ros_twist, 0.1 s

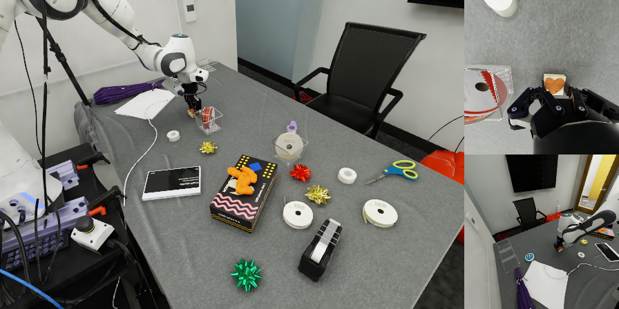R 647 182 18, 0 0 -100, 0 100 0, 51. Camera 258 -721 611, 40 61 -68, 81 -59 -5

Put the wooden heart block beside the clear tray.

twist: {linear: {x: -0.003, y: 0.002, z: 0.000}, angular: {x: 0.00, y: 0.00, z: 0.00}}
gripper: {position: 0.018}
